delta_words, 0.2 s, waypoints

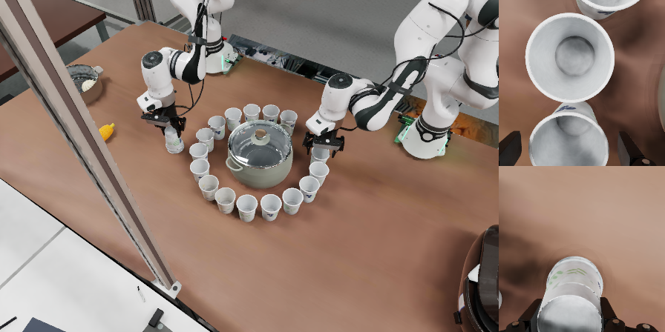R -318 1008 936, 0 100 0, -98 -1 20, 56. L 268 1010 825, -1 100 0, -99 -1 17, 89. Camera 1090, 0 80 61, 100 1 0

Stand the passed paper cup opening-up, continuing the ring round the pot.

R up 44 tipaway 0 close 40 L left 1 up 69 tipaway 1 cw 2 tipleft 4 open 1
